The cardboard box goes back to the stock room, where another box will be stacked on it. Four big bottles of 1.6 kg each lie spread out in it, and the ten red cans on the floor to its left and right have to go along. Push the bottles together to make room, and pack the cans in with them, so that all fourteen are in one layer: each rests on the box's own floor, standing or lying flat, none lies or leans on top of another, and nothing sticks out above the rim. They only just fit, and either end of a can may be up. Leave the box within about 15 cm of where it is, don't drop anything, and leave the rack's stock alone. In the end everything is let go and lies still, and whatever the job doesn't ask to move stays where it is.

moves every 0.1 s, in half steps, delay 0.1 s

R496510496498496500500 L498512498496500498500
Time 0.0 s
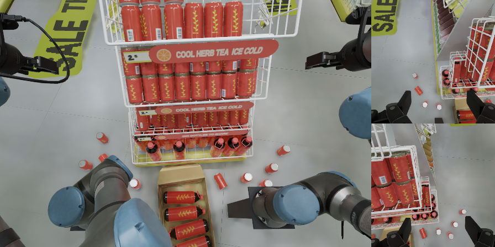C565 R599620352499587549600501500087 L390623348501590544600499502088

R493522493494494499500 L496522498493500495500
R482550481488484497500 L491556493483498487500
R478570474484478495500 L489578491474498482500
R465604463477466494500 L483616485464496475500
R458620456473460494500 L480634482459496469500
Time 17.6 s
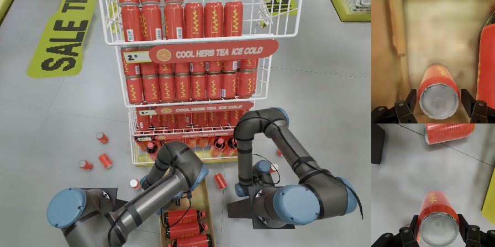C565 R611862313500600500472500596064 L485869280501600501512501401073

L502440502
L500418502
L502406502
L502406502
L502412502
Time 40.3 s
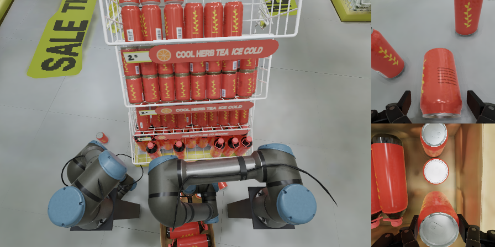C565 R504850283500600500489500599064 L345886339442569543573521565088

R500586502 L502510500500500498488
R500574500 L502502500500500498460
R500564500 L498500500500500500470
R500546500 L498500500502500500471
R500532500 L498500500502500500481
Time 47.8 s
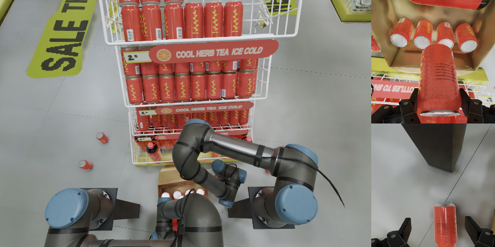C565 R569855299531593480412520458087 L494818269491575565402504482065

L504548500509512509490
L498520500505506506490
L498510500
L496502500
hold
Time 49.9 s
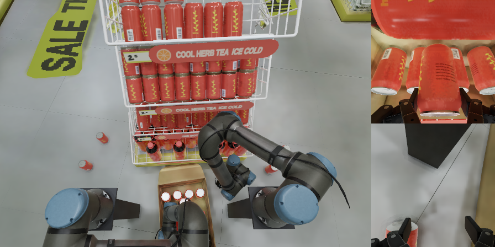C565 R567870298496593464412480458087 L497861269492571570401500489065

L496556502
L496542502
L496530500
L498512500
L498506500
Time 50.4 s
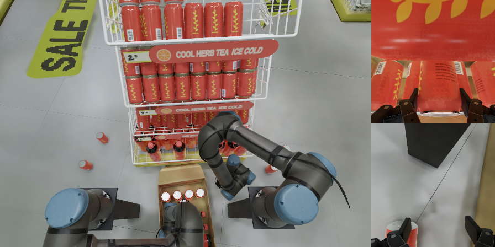C565 R567870298496593464412480458087 L497870269492571570401500489065

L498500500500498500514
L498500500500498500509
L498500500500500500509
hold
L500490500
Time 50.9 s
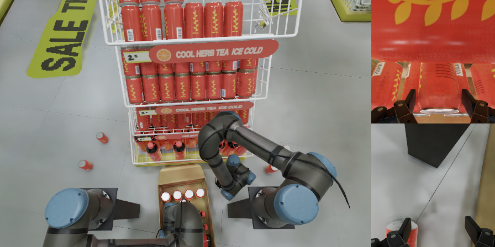C565 R567870298496593464412480458087 L497871269492571570401500488074

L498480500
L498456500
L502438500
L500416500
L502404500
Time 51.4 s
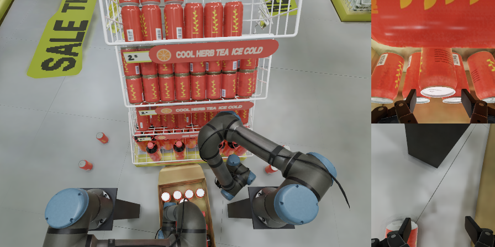C565 R567870298496593464412480458087 L496862269492571570401500489073

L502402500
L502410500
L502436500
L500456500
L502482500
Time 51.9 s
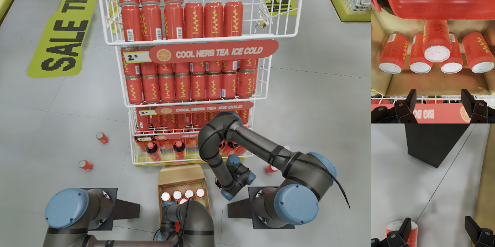C565 R567870298496593464412480458087 L496844269492571570401500489073

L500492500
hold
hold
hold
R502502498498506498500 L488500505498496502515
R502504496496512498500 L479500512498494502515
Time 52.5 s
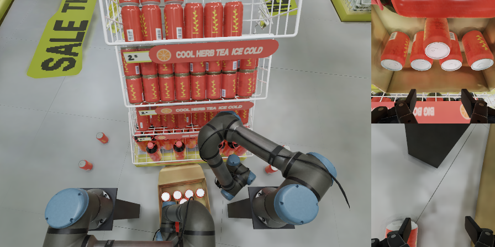C565 R567870298496593464412480458087 L496842269492571570401500489074

R505512490492530495500 L448502527494484503514
R507516485489542491500 L427504537494480503500
R526516494489556493500 L386506550493468507500
R541510506492560499500 L369506558493462509500
R556498547511556509500 L349502564493454511500
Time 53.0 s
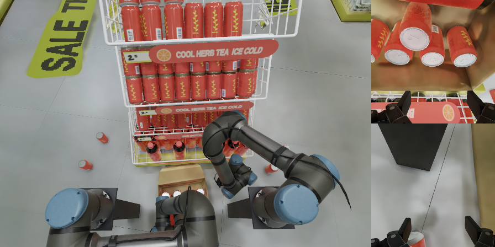C565 R570872297489591460403482486087 L481842277479573565404497473088

R561488579529548513500 L345502562493454513500
R541484583539504513500 L342500556493456517500
R516488563539470507500 L340502552494458523500
R493496535528444500500 L337504547489462531500
R490498525520448494500 L337508543483468540500
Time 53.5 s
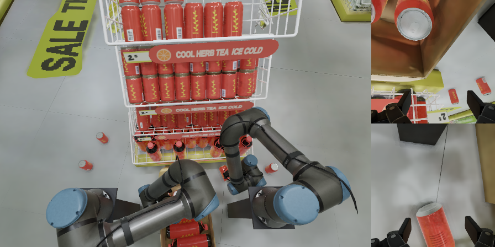C565 R578870312477596483404475491087 L446842291450572549420483443088

R495502507507462491500 L336510535470474545500
R494500505503474492500 L336514531464478547500
R498502500500490496500 L336510525457474540500
R500500498 L339508518457472536500
L350498509464464519500
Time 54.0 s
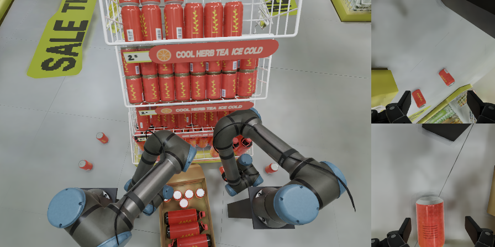C565 R577870314485598484408481467087 L409844298421558519445445437088

L360492504473460508500
L376482501493450493500
L384480502507444487500
L391480512526438480500
L390482524536438477500
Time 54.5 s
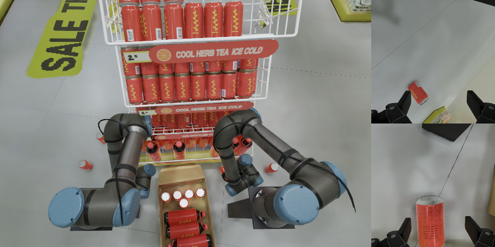C565 R577870314485598484408481467087 L379842300421559483470438428088

L375494541546440478500
L364504554551444483500
L355520565551448489500
L356528571547450492500
L356538573545450488500
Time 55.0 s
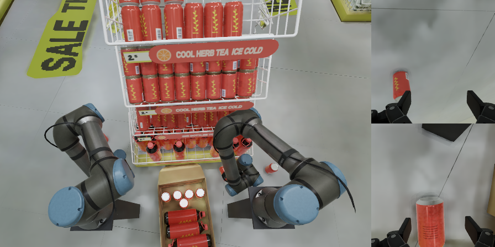C565 R577870314485598484408481467087 L350842311441577476502472404088

L358540575543450484500
L362544574544448476500
L364546574546446470500
L381546565545440460500
L399546557542438452500
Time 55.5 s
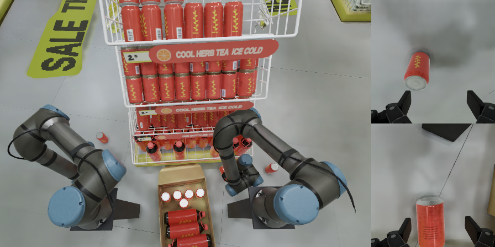C565 R577870314485598484408481467087 L319852327464592486540501408088

L437536536532448453500
L462528521525456460500
L489514507514472473500
L492508505508480481500
L498502502503492492500
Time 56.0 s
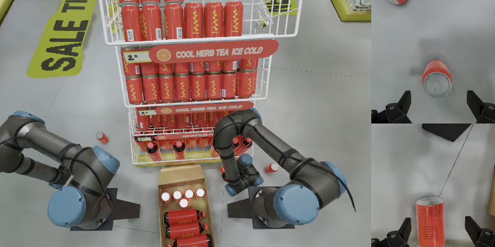C565 R577870314485598484408481467087 L308859334498600499570501429088

L496500502
hold
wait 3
R498512500500498500500 L500514502
R498524500 L500526502
R498550500500496500500 L502552500
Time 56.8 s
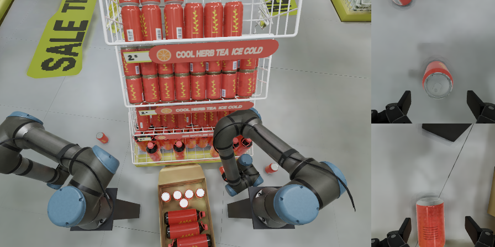C565 R577871314485598484408481467087 L307860334500600500572500431088

R498564500 L506568497
R498574500 L504564498
R498572502 L504546498
R498556502 L504522498500500500488
R498540502 L506512497500500500488
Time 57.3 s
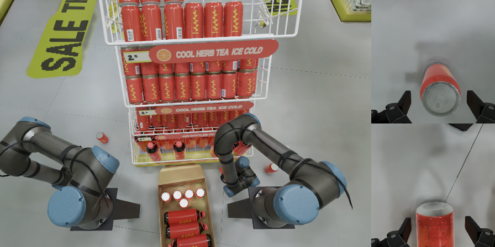C565 R577885314486598483408481465087 L307871334500600500572500431088

R500518500500500500488 L504504500500500500460
R500508500500500500488 L504504498500500498469
R500500500500500500460 L504502498500500498471
R500500500500500500469 L506502497500500498481
R500500500500500500471 L502486498500500500481
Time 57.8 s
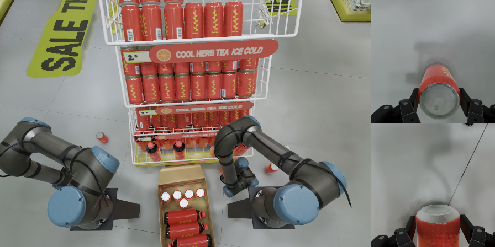C565 R577889314486598483408480465069 L307872334500600500572500431065

R500500500500500500480 L500474500500500500481
R500490502500500500480 L502446498
R500478502500500500480 L498430500
R498456500501500508490 L500434500
R498442498503498514490 L498452500
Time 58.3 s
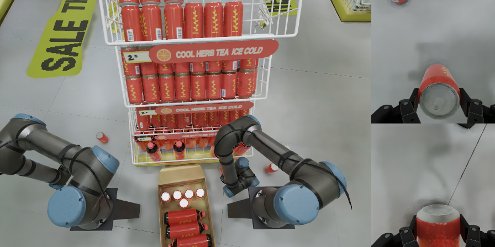C565 R577886313485597483408480466065 L308862334500600500572500431065

R510430477494496521490 L498478500
R520426458486494521490 L498490500
R524450454483474512490
R521478460490454501490
R516502476500436498490
